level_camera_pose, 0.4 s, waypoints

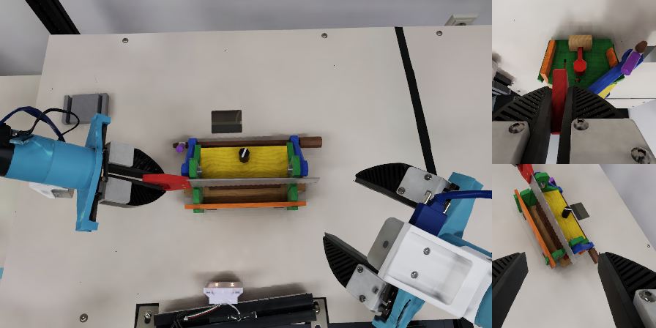R 122 392 83, -52 64 56, 44 -37 82, 68. L -138 510 154, 72 69 2, -3 0 100, 12. Camera 619, 0 94 34, 100 0 0
R531598271448564556544463582068 L466628289572569502497500600012

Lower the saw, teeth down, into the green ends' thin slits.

R530598271448564557544463582068 L466631289572569501498500600000
